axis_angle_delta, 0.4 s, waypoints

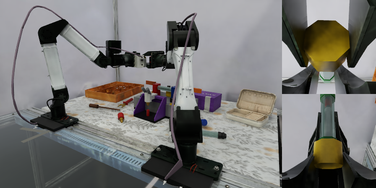R 400 100 267, 26 97 1, 0 1 -100, 35. L 425 146 268, 95 -30 0, 0 0 -100, 21. Camera -482 -471 350, 81 53 -26, 55 -84 -1

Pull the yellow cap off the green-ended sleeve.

right position: -0.4 -0.6 -0.1; gripper: 0.0
left gripper: 0.0
